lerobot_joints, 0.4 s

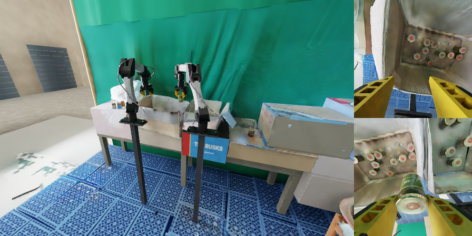R joints 38 124 124 -90 0 51, 326 -20 488, -1 1 -100, -23 -97 -1, 48. L joints 7 87 72 -60 0 0, 321 317 479, 27 4 -96, 14 -99 0, 64. Camera -818 -370 767, 88 30 -38, 32 -95 0
{"right_j1.pos": 37.6, "right_j2.pos": 124.2, "right_j3.pos": 124.4, "right_j4.pos": -90.4, "right_j5.pos": -0.4, "right_j6.pos": 51.0, "right_grip.pos": 51, "left_j1.pos": 7.4, "left_j2.pos": 86.8, "left_j3.pos": 72.4, "left_j4.pos": -59.8, "left_j5.pos": 0.0, "left_j6.pos": -0.3, "left_grip.pos": 68}

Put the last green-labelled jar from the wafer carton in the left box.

{"right_j1.pos": 42.3, "right_j2.pos": 133.7, "right_j3.pos": 125.4, "right_j4.pos": -84.4, "right_j5.pos": -2.2, "right_j6.pos": 45.8, "right_grip.pos": 38, "left_j1.pos": 7.4, "left_j2.pos": 86.8, "left_j3.pos": 72.4, "left_j4.pos": -59.8, "left_j5.pos": 0.0, "left_j6.pos": -0.3, "left_grip.pos": 68}
